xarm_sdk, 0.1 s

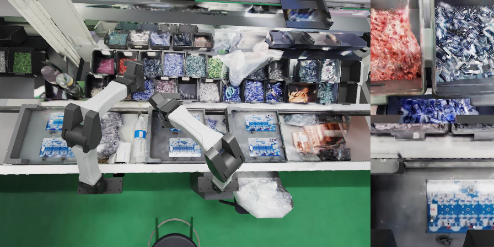R 271 -45 179, 27 -1 -96, 0 -100 1, 24. L 504 122 142, 63 -2 -78, -1 -100 1, 13. Camera 36 -67 956, 31 -6 -95, -1 -100 6
right.set_servo_cartesian([270.9, -44.6, 178.8, 179.2, -15.9, -0.1])
right.set_gripper_position(279)
left.set_servo_cartesian([504.1, 122.2, 141.9, 179.0, -39.2, -0.1])
left.set_gripper_position(154)

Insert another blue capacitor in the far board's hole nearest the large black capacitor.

right.set_servo_cartesian([270.9, -44.6, 178.9, 179.2, -15.9, -0.1])
right.set_gripper_position(275)
left.set_servo_cartesian([501.0, 122.7, 135.1, 179.3, -38.6, 0.2])
left.set_gripper_position(155)
